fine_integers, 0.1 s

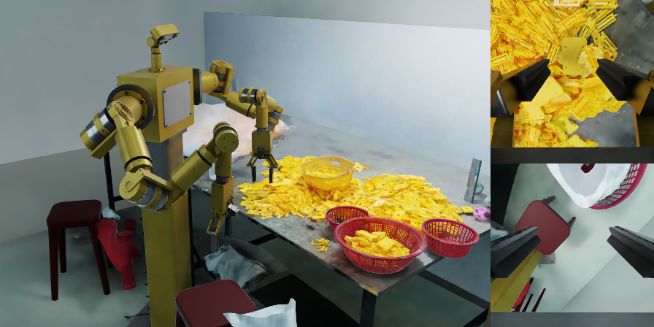R 417 -462 117, -4 0 -100, -1 -100 0, 90. L 353 161 89, 4 -2 -100, -100 -7 -3, 65. Camera 940 -1675 873, -32 88 -34, 94 34 0
41735,-46237,11680,-31369,192,620,9038,35256,16058,8909,-22918,21368,-666,6466

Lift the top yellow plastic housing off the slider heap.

41745,-46230,11692,-31382,196,616,9038,35152,16245,8278,-22929,21396,-531,6394
